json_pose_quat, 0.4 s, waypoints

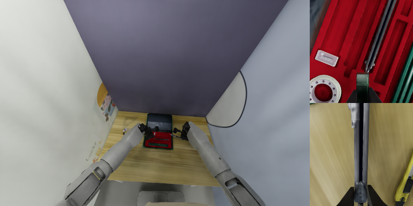R 537 -195 68, -1 1 -100, 93 -36 -1, 13. L 554 90 67, 10 -40 -91, -96 -27 1, 10. Base. Camera 157 61 944, 69 1 -73, 1 -100 0
{"right": {"position": [0.537, -0.195, 0.068], "rotation": [0.006, -0.824, -0.566, -0.001], "gripper": 0.013}, "left": {"position": [0.554, 0.090, 0.067], "rotation": [0.133, 0.780, -0.589, 0.167], "gripper": 0.010}, "base": [0.000, 0.000, 0.000]}

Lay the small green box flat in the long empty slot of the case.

{"right": {"position": [0.523, -0.273, 0.053], "rotation": [-0.010, -0.861, -0.509, -0.003], "gripper": 0.007}, "left": {"position": [0.527, 0.038, 0.067], "rotation": [0.154, 0.690, -0.691, 0.151], "gripper": 0.006}}
